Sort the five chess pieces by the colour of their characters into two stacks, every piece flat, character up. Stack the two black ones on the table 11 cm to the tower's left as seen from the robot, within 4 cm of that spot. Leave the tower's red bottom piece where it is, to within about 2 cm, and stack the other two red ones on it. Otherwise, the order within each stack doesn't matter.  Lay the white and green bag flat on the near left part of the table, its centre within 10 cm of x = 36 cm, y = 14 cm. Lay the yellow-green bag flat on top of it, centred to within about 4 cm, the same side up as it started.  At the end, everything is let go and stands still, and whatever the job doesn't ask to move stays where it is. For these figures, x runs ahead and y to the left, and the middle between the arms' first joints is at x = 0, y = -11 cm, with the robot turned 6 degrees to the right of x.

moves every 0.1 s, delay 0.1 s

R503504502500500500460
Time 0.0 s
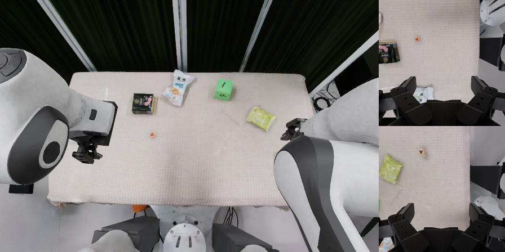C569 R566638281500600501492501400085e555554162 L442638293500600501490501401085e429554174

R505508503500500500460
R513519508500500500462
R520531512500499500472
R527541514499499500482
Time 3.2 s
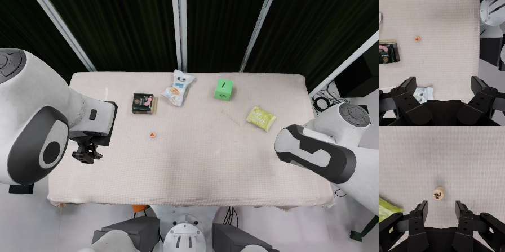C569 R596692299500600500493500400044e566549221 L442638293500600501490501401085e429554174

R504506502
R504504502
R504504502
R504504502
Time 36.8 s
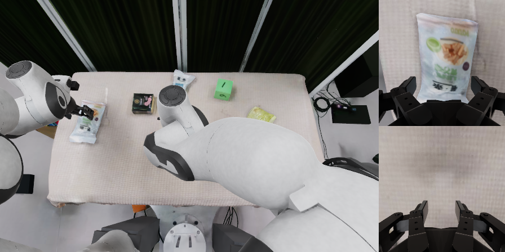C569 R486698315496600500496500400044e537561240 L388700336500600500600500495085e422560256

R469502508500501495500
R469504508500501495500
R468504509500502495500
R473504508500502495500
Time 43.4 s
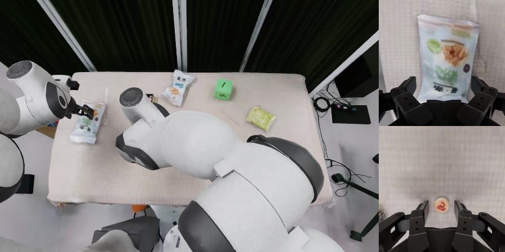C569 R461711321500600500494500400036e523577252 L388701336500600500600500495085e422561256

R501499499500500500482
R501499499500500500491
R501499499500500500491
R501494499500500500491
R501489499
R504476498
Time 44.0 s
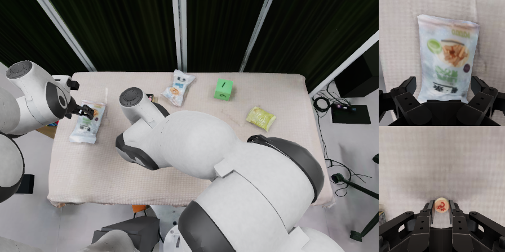C569 R461711321500600500494500400022e523577251 L388701336500600500600500495085e422561256

R508465497
R523465493
R536469490
R545476488
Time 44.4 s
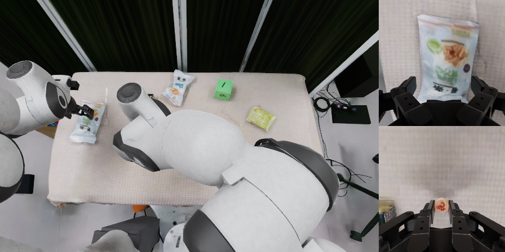C569 R462703322500600502494502400022e525572248 L388701336500600500600500495085e422561256

R552486487
R554492487498498501490
R553496487498498502490
R539498489499498503490
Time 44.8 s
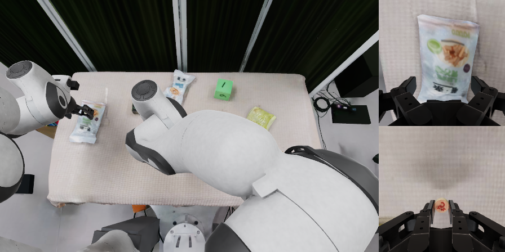C569 R477699320503600501493501400022e532565244 L388701336500600500600500495085e422561256

R537498490499498503490
R538498490499498503490
R542498490499498504490
R534498492499498504490
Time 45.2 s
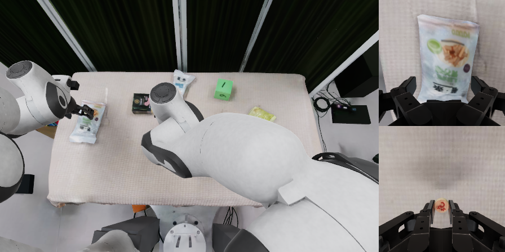C569 R489699317504600500493500400022e537562242 L388701336500600500600500495085e422561256

R536497492500498504490
R537497492500498504490
R542497490500498504490
R534497492500498504490
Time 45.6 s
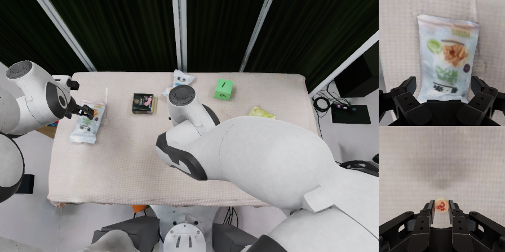C569 R501699315503600500493500400022e541559239 L388701336500600500600500495085e422561256

R536497493500498504490
R537497493500498504490
R541498492500498503490
R533498494501499503490
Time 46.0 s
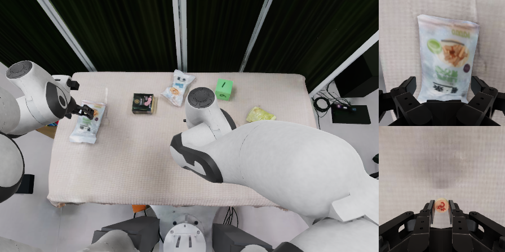C569 R513699313503600499494499400022e545556236 L388701336500600500600500495085e422561256

R535498494501499503490
R537497494501498504490
R542497493501498504490
R534497495501498503490
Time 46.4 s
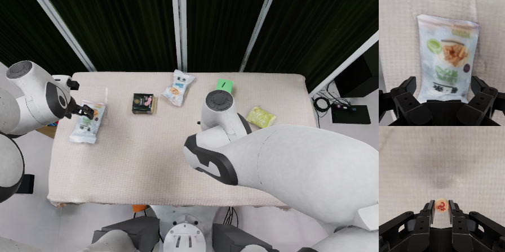C569 R524699311503600499493499400022e549554234 L388701336500600500600500495085e422561256

R536497495501499503490
R537497494501498503490
R542498494501498503490
R534498496501498503490
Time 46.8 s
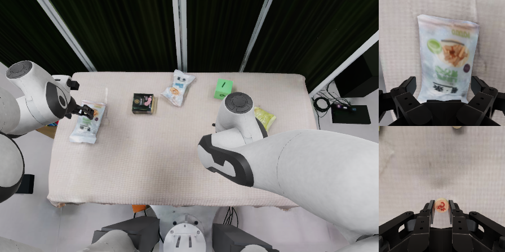C569 R536699309503600499493499400022e552553231 L388701336500600500600500495085e422561256

R536498496501499503490
R537498496501499503490
R542498495501498503490
R534498496502498503490
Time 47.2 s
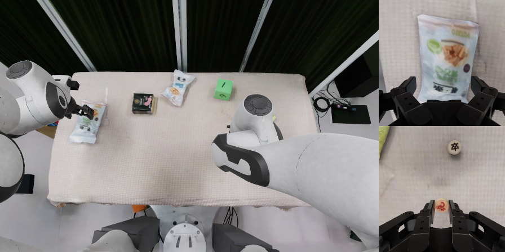C569 R548699307503600498493498400022e555552230 L388701336500600500600500495085e422561256

R536498496502498503490
R537498496502498503490
R542498495502498503490
R535498497502499502490
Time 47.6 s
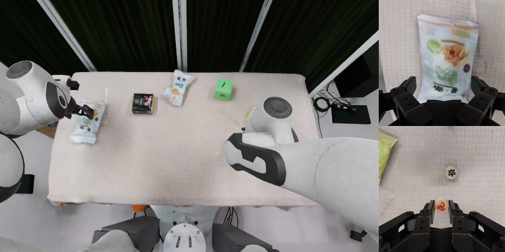C569 R559699305502600498494498400022e558551228 L388701336500600500600500495085e422561256

R537498497502499502490
R538498497502498502490
R543498496502498502490
R535499497502498502490
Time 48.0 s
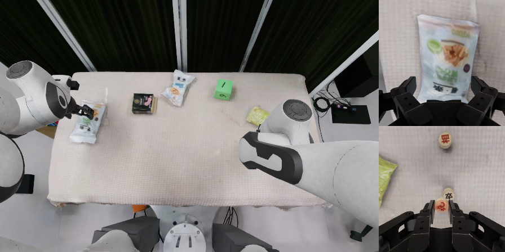C569 R571698303502600498493498400022e561551227 L388701336500600500600500495085e422561256

R537499497502499502490
R539499497502498502490
R542499497502498503490
R535499498502498502490
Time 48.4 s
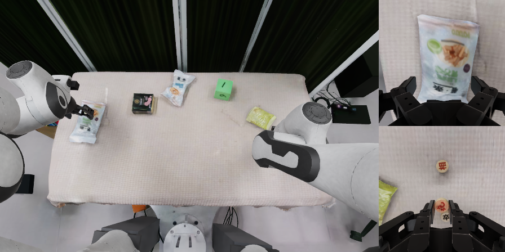C569 R583698301502600498493498400022e564551226 L388701336500600500600500495085e422561256

R533501500502499502490
R528502502502498502490
R526504503502498502490
R524504504502498502490
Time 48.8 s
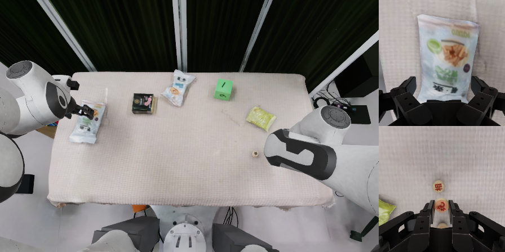C569 R592698298501600498493498400022e566551226 L388701336500600500600500495085e422561256

R518509506
R512512508
R508515509
R506517510
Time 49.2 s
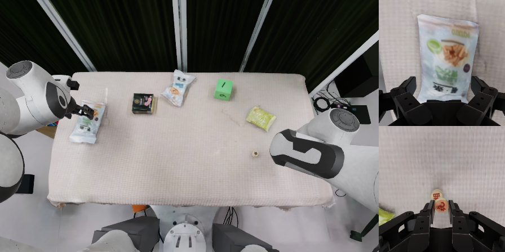C569 R596699297501600499493499400022e567551226 L388701336500600500600500495085e422561256

R505514510
R505514510
R505514510
R504513511
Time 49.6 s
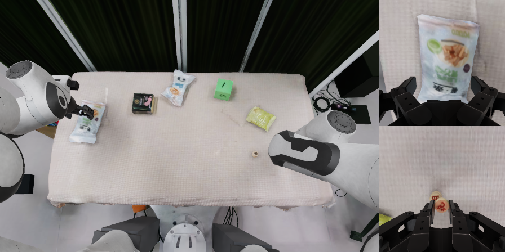C569 R596702297501600498493498400022e568552229 L388701336500600500600500495085e422561256

R504510511
R504508511
R503506511
R503505511
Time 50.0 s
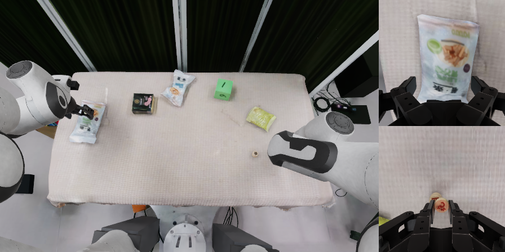C569 R596703297501600498493498400022e568553231 L388701336500600500600500495085e422561256

R503505510
R503505509
R503505505
R502503503
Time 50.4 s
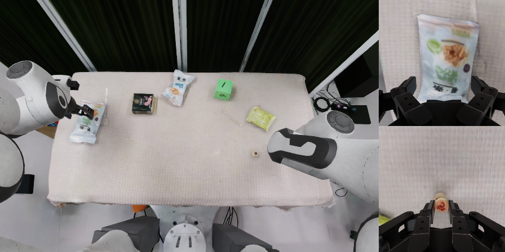C569 R597704299500600500494500400022e569554232 L388701336500600500600500495085e422561256

hold
hold
hold
R499498499
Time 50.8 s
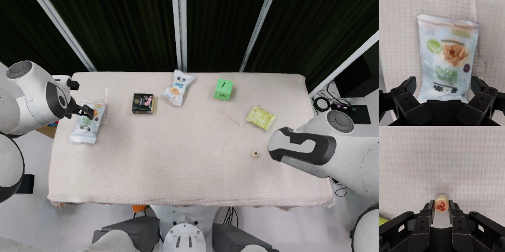C569 R597705300500600500495500400022e569554234 L388701336500600500600500495085e422561256

R500498499
R500498499
R500498499
R500498499
R500498499
R500498499
R500498499
R500498499
R500499498
R499499498
R499500498
R499500497
R499500497
R499501497
R499502497
R499502498
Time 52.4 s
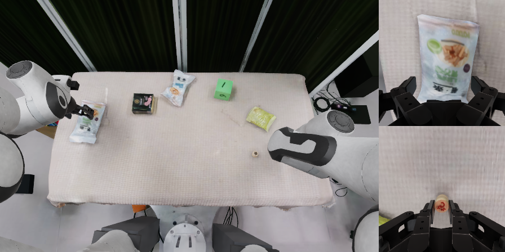C569 R597705300500600500495500400022e569554233 L388701336500600500600500495085e422561256

R499503499
hold
hold
R500501502501500499522
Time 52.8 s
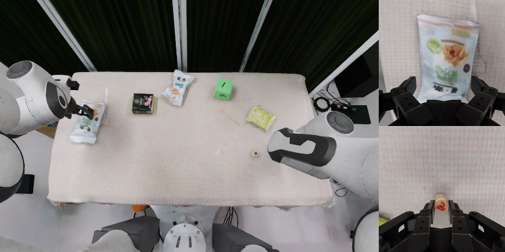C569 R597705299500600499495499400022e569554233 L388701336500600500600500495085e422561256

R500501502501500499522
R500501502500500499522
R500501501500500500513
hold
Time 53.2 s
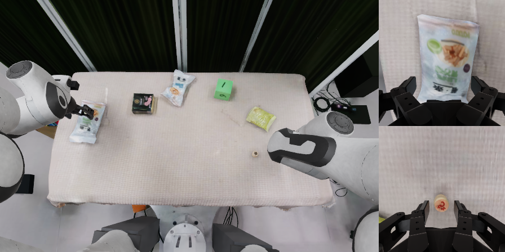C569 R597705299500600500495500400042e569554233 L388701336500600500600500495085e422561256

hold
R500496501 L501504499500502500500
R500492501 L502507498499503500500
R499478501 L504514497499506500500
R499465501 L505520496500508500500
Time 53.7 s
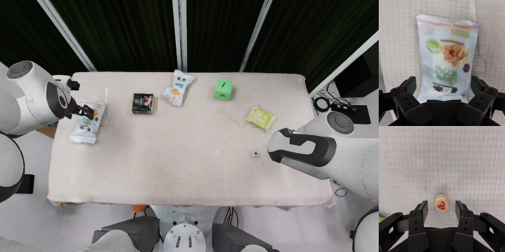C569 R597705300500600500495500400044e569554232 L389701336500600500600500494085e422561256

R492456504499502500540 L504521497500506501500
R486450507498503500540 L502520499501504501500
R483453509498504500538 L500516500
R477461515498506499529 L499514501
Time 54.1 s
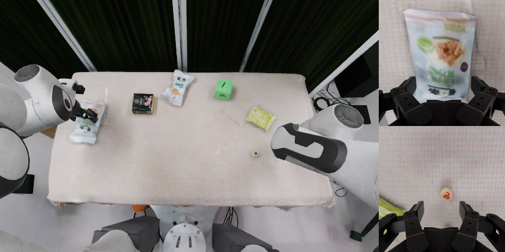C569 R595695302499600502493502400061e567551225 L390706335501600498599499488085e421563259

R475471518497508499520 L498513502
R474479519497509499511 L498512502
R480486516496507499500 L498510502
R484489514496506499500 L498509503
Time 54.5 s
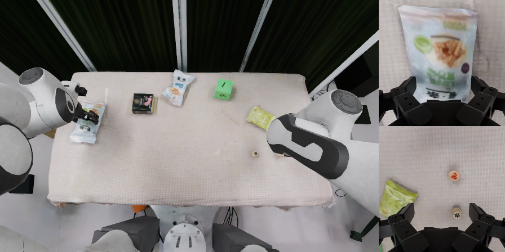C569 R587686308499600503487503401085e564549220 L390709334501600497599499487085e421564260

R488491512496505499500 L498508503
R491492511496505499500 L498508504
R492493510496504498500 L498507504
R493495509496504498500 L498507504
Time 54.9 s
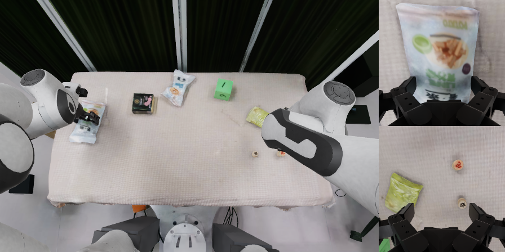C569 R583684311499600503482503402085e563549220 L390711334501600497599499487085e421565261

R494496508496503498500 L498506504
R494497507496503499500 L498505504
R495497507496503499500 L498505504
R495498507496503499500 L498504504
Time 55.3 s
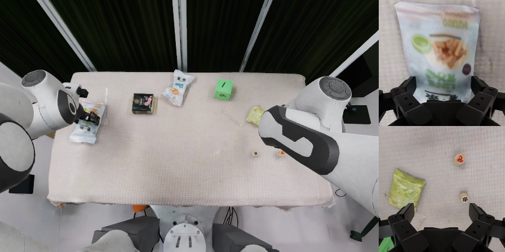C569 R580682313499600503480502402085e563549220 L390711334500600497599499487085e421565262

R497499506496502498500 L498504503
R498500505496502498500 L499503502
R500500503496501498500 L500503501
R501500502496501498500
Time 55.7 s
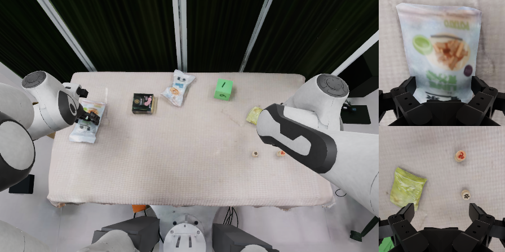C569 R579682315499600503478502402085e562549220 L390712335500600499599500487085e420566262

R502500502496501498500
R502500502496501498500
R502500502
R501501502
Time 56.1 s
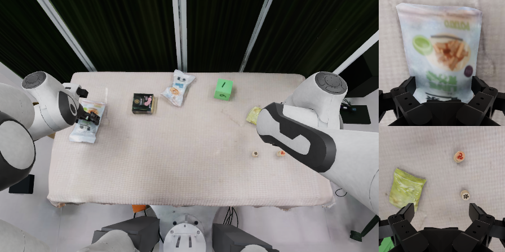C569 R579681315500600501478501403085e562549221 L390712335500600500599500487085e420566262

hold
hold
hold
hold
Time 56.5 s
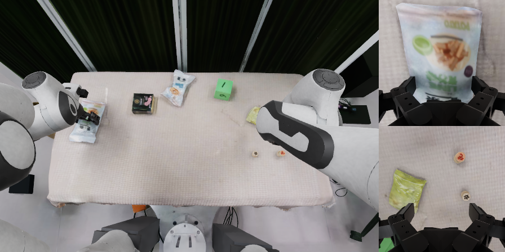C569 R579682315500600499477499403085e562549222 L390712335500600500599500487085e420566262

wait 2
L502500497
L503500495
L507501489
L511501483
L518501473
L525501464
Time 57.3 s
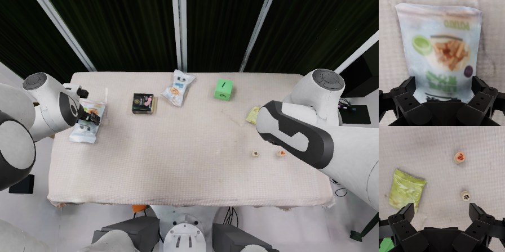C569 R579682315500600499477499403085e562549222 L390713335499600501599501487085e420566262

L530499456
L533497452
L535495450
L536496449498498499500
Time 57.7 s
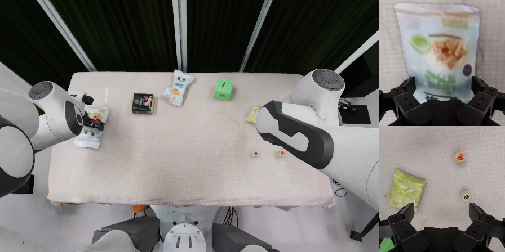C569 R579682315500600499477499403085e562549222 L396714328499600501599501485085e422563260

L537496450498497499500
L537496451498497499500
L537496452498497500500
L538496453498497500500
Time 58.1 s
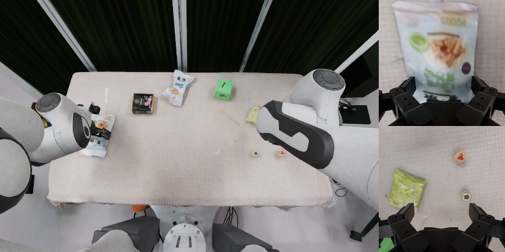C569 R579682315500600499477499403085e562549222 L404714318500600501599500485085e425559255

L538495455498497500500
L538495455498497500500
L538495457498497500500
L538495458
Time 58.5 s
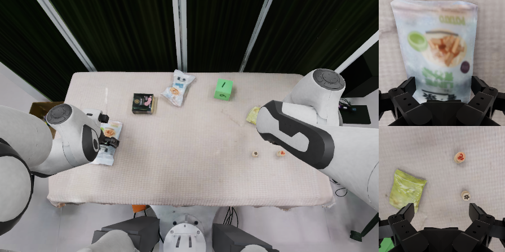C569 R579682315500600499477499403085e562549222 L414714309500600501599500486085e429557251

L538495459
L537495461
L528495469
L526495472
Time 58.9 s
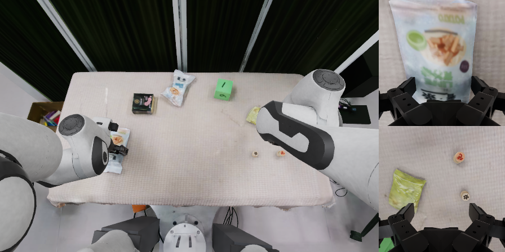C569 R579682315500600499477499403085e562549222 L423714301499600500599501486085e433555248

L523495475
L523496477
L520496479
L519496481
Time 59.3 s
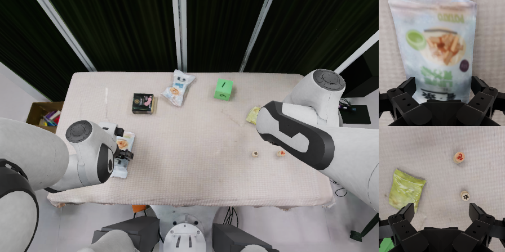C569 R579682315500600499477499403085e562549222 L429714296499600500599501486085e435554246

L517496482
L516497483
L515497484
L514497484
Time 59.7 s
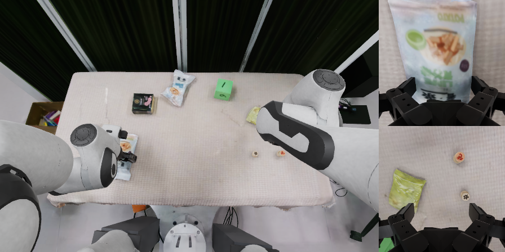C569 R579682315500600499477499403085e562549222 L432714294499600500599501486085e436553245

L514497485
L514497484
L512497486
L510497487
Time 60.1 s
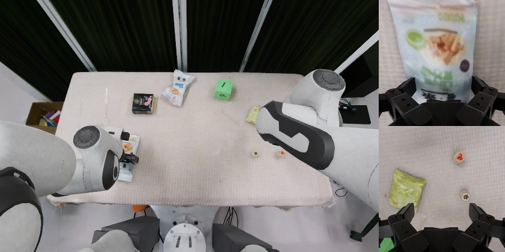C569 R579682315500600499477499403085e562549222 L434714293499600500599501486085e436553245

L508497488
L507497489
L500500500500500500500
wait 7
R501501504501501500500 L500494500
R502503507 L500489500
R504507517503503500500 L500474500
R505510526504505499500 L500459500
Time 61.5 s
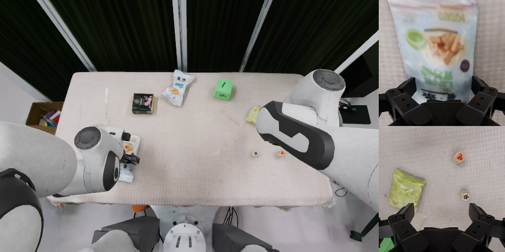C569 R579682315500600499477500403085e562549222 L434714293499600500599501486085e436553243

R505511526504506499500 L501459498
R507517532504508499500 L497452497
R508522536505509499500 L493449495
R509526541505510498500 L489446494
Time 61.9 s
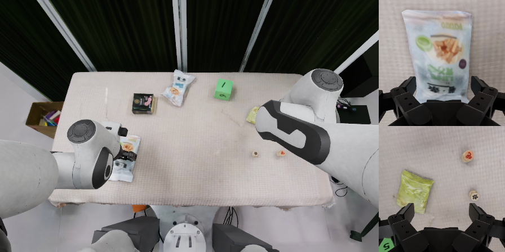C569 R580683320502600504474504404085e563551226 L433705294499600500599501485085e434549232

R507523534504508499500 L491456493
R507527532504509499500 L483458494
R506530531505509498500 L477460494
R506534532505510498500 L470459495
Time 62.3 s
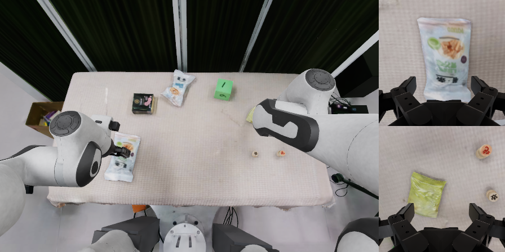C569 R582689328503600508468509406085e563554234 L430693295499600500599501486085e430546217

R505529526504509498500 L474467496
R505528522503508498500 L470467498
R505527520503507498500 L467468500
R505527518504507498500 L461467501
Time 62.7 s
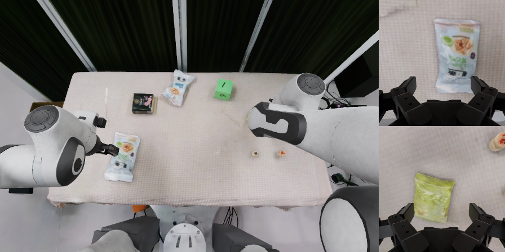C569 R582696332505599512461513409085e564558241 L422685295499600501599501488085e428546207

R505522516503506498500 L468472501
R504518513502505498500 L467471501
R504515512502504498500 L466471500
R504512512502504498500 L461468501
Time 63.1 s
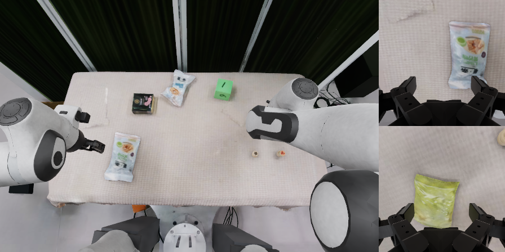C569 R583701334506599514458515411085e564561245 L412678297499600501599501488085e427546202

R504510511502503498500 L468473500
R504509510501502499500 L466472500
R504507509 L465471499
R504506509 L461468500
